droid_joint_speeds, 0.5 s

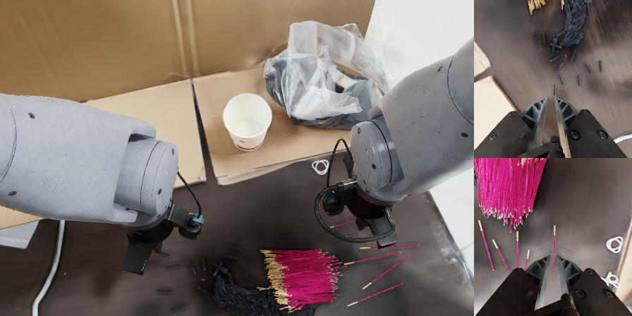R joints 21 -79 -87 -101 73 3 12, 340 -220 20, 0 0 -100, 99 12 0, 9. L joints -21 -83 65 -100 -64 18 -22, 346 89 52, 0 -1 -100, -92 39 0, 12. Camera 100 7 845, 41 -6 -91, -16 -99 0

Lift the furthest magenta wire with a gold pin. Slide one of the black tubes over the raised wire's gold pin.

[0.00, 0.00, 0.00, 0.00, 0.00, 0.00, 0.00, 0.89, 0.08, -0.01, 0.01, 0.04, 0.01, 0.00, 0.04, 0.87]
